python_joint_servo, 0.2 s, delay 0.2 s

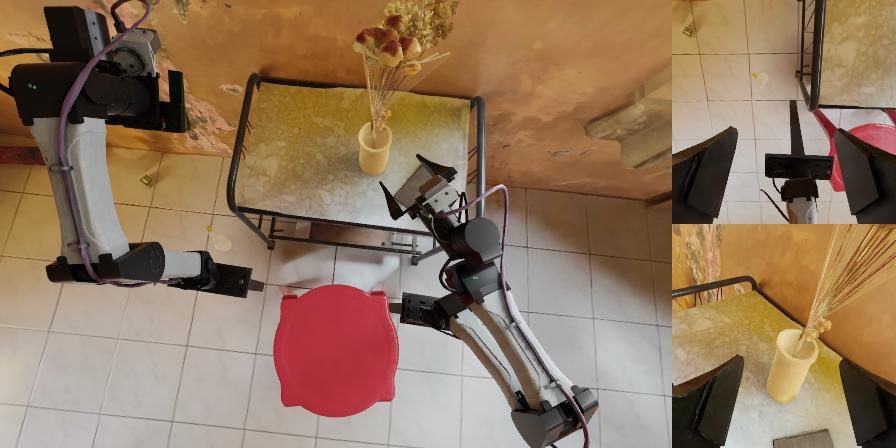R joints 32 43 28 18 -12 -15, 259 -117 941, 71 70 6, 66 -70 27, 87. L joints 12 85 111 -87 5 9, 276 359 980, 50 2 -87, 3 -100 -1, 87. Camera -11 -10 1574, 22 1 -97, 15 -99 2
right.servo_j([0.560, 0.742, 0.496, 0.307, -0.213, -0.269])
right.gripper.move(0.087)
left.servo_j([0.206, 1.485, 1.942, -1.511, 0.083, 0.154])
left.gripper.move(0.087)

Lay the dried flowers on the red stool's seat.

right.servo_j([0.561, 1.023, 0.473, 0.756, -0.103, -0.124])
